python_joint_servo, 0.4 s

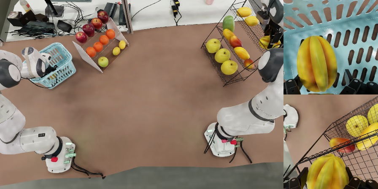R joints -15 5 -11 -96 -11 81 -102, 423 -794 388, -39 -6 -92, 90 -25 -36, 75. L joints 4 23 6 -130 4 160 -20, 552 643 39, 9 8 -99, 44 -90 -3, 82. Camera -160 -21 1158, 40 -2 -92, -9 -100 -2
right.servo_j([-0.265, 0.086, -0.191, -1.667, -0.187, 1.414, -1.777])
right.gripper.move(0.075)
left.servo_j([0.067, 0.408, 0.097, -2.266, 0.077, 2.785, -0.353])
left.gripper.move(0.082)

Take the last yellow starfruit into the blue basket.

right.servo_j([-0.265, 0.132, -0.179, -1.475, -0.167, 1.251, -1.793])
right.gripper.move(0.034)
left.servo_j([0.057, 0.230, 0.098, -2.266, 0.089, 2.595, -0.356])
